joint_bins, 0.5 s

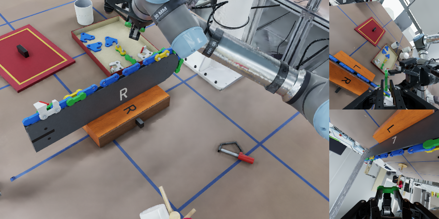R joints 14 -70 119 -38 55 -172, 416 -47 348, 74 58 -33, -67 68 -30, 50. L joints -48 -140 -93 -117 -152 -35, 437 -24 359, -28 -60 -75, -69 -41 59, 20. Camera 936 621 904, -47 -46 -75, -75 66 7

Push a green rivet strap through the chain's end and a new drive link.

128 128 128 128 128 128 30 130 128 129 127 130 127 59
